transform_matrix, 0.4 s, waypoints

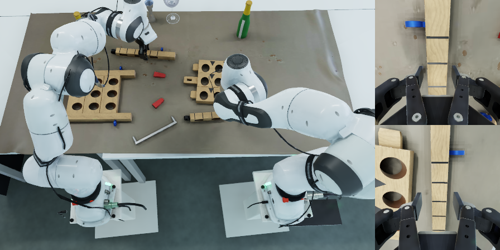R 305 -173 71, 1 -2 -100, -100 -7 -1, 51. L 641 199 15, 0 0 -100, -99 11 0, 52. Camera -228 -16 1160, 39 1 -92, -1 -100 -2
right matrix: 0.072 -0.997 0.011 0.305 -0.997 -0.073 -0.022 -0.173 0.022 -0.009 -1.000 0.071; gripper: 0.051
left matrix: -0.110 -0.994 0.003 0.641 -0.994 0.110 -0.002 0.199 0.001 -0.003 -1.000 0.015; gripper: 0.052

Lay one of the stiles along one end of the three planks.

right matrix: 0.069 -0.998 -0.003 0.301 -0.998 -0.069 -0.001 -0.165 0.001 0.003 -1.000 0.072
